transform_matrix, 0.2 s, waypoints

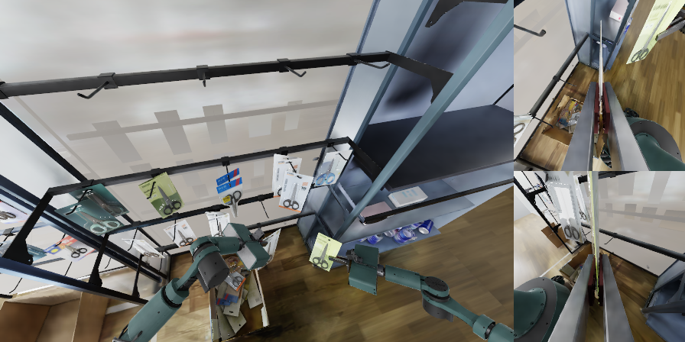R 516 -287 667, 41 79 -46, 82 -54 -20, 2. L 544 -22 738, 32 -57 -76, -78 -61 12, 2. Base. Camera 303 0 1383, 68 0 -73, 0 -100 0
right matrix: 0.407 0.816 0.411 0.516 0.296 -0.544 0.785 -0.287 0.864 -0.198 -0.463 0.667; gripper: 0.002
left matrix: 0.533 -0.783 0.319 0.544 -0.557 -0.609 -0.565 -0.022 0.637 0.124 -0.761 0.738; gripper: 0.002
base: 0.000 0.000 0.000

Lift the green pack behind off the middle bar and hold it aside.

right matrix: 0.409 0.815 0.410 0.516 0.295 -0.544 0.786 -0.287 0.863 -0.200 -0.463 0.667; gripper: 0.000
left matrix: 0.533 -0.784 0.319 0.545 -0.558 -0.608 -0.565 -0.022 0.637 0.123 -0.761 0.738; gripper: 0.000
base: -0.001 -0.001 -0.020
